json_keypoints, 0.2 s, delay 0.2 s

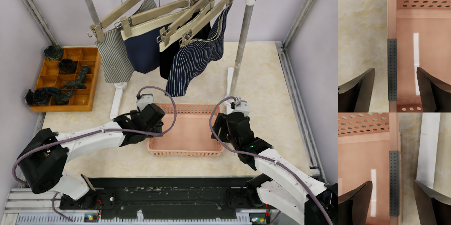R 251 -201 74, 78 14 -61, -3 -96 -26, 60. L 261 77 74, 65 -9 -75, -4 -100 8, 61. Camera -159 -28 955, 48 3 -87, 0 -100 -4
{"right": {"points": [158.2, -217.7, 148.1, 252.9, -162.2, 85.0, 250.1, -239.9, 63.9]}, "left": {"points": [182.5, 87.5, 164.4, 259.5, 37.0, 77.5, 262.3, 117.2, 70.8]}}

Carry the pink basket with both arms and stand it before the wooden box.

{"right": {"points": [159.5, -219.2, 147.5, 254.0, -163.8, 84.2, 251.8, -241.0, 63.9]}, "left": {"points": [183.3, 88.5, 161.4, 260.8, 39.0, 74.5, 263.0, 118.8, 67.9]}}
